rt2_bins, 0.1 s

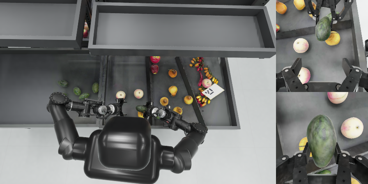R 313 -80 156, 25 49 -83, 97 -14 21, 48. L 287 52 232, 27 -53 -81, -96 -10 -26, 87. Camera 44 -46 1406, 31 2 -95, 11 -99 2

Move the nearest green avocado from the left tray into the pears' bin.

0 128 108 123 129 133 108 244 128 127 128 128 128 128 1
